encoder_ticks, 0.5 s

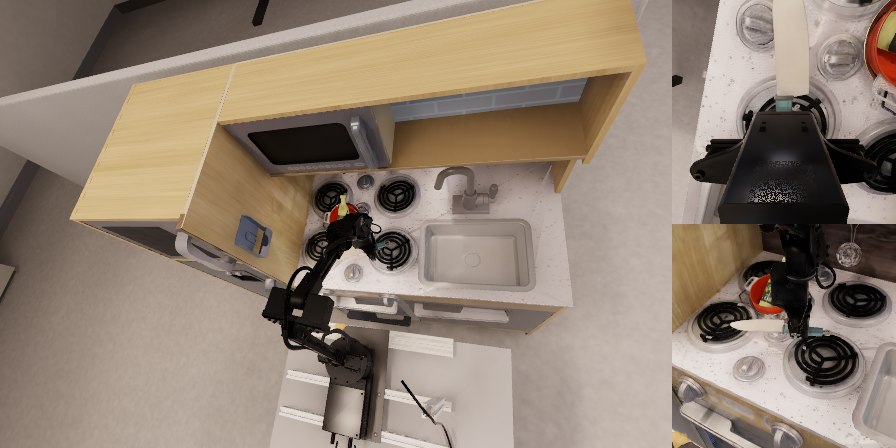R joints -4 6 29 2 54 -117, 276 -18 148, -1 1 -100, 93 36 -1, 12. Camera 5 -249 940, 36 37 -86, 16 -93 -33
2006,2112,2382,2068,2664,720,12

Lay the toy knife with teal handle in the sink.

1726,2286,2234,2068,2643,491,0
